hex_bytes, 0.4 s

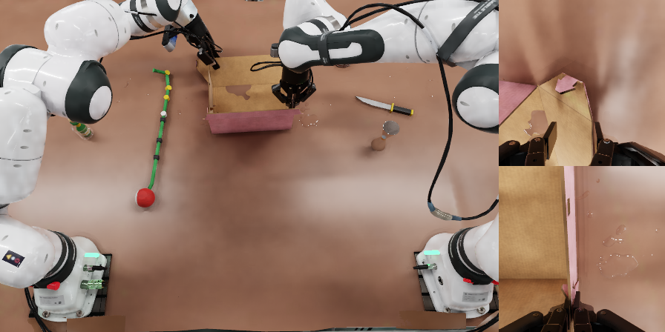R 118 935 566, 0 95 -30, 100 2 7, 6. L -124 971 770, 43 88 -21, -2 25 97, 46. Camera 1020, -1 93 37, 100 1 0

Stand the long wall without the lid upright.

800800800800800800FFF8AE8028967928378547C2
